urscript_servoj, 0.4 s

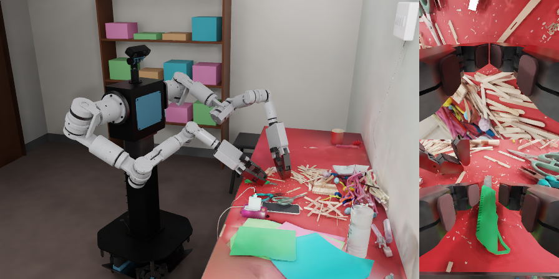R joints 149 -104 15 75 3 -78 -113, 735 48 26, 81 20 -56, 22 -97 -3, 35. L joints -153 -95 128 -56 -35 80 98, 818 137 17, 41 -33 -85, -56 64 -52, 14. Torso joints 97. Base. Camera 1315 -1579 866, -45 82 -34, 88 48 0
servoj([2.6041, -1.8115, 0.2639, 1.3173, 0.0554, -1.3666, -1.9675]) # right
rq_move(166) # right
servoj([-2.6773, -1.6653, 2.2380, -0.9847, -0.6095, 1.3912, 1.7137]) # left
rq_move(220) # left
set_torso([0.097])
set_base([0.000, 0.000, 0.0000])

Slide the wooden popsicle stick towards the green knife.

servoj([2.6209, -1.8445, 0.4327, 1.3253, 0.1439, -1.4207, -1.8669]) # right
rq_move(167) # right
rq_move(221) # left
set_base([0.000, 0.000, 0.0007])
